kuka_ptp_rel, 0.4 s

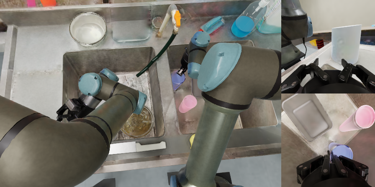R joints 76 -42 103 -147 -88 -59, 604 -256 144, -6 6 -100, -70 70 8, 6. L joints 61 -64 119 -78 -71 17, 293 337 345, -60 71 -37, 79 60 -14, 88. Camera 163 59 1175, 31 -7 -95, -10 -99 4

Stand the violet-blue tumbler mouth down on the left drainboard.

R: PTP_REL {A1 -0.04, A2 -0.36, A3 -0.07, A4 0.52, A5 0.04, A6 0.06}
R: GRIP(0.3)
